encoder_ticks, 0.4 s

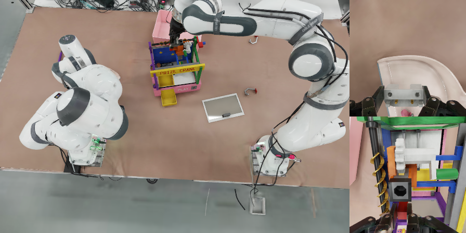R joints 15 32 43 -83 -13 118 136, 449 58 304, -4 26 -97, -98 -22 -1, 16. L joints 64 -57 -85 -162 -66 120 -99, 306 525 94, -9 8 -99, 64 77 0, 60. Camera -207 10 1090, 32 1 -95, 5 -100 1
2223,2410,2541,1106,1904,3391,3591,16,2780,1399,1085,200,1301,3416,925,60

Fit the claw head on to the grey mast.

2218,2408,2544,1104,1917,3383,3606,0,2504,1281,1133,156,1377,3372,784,21
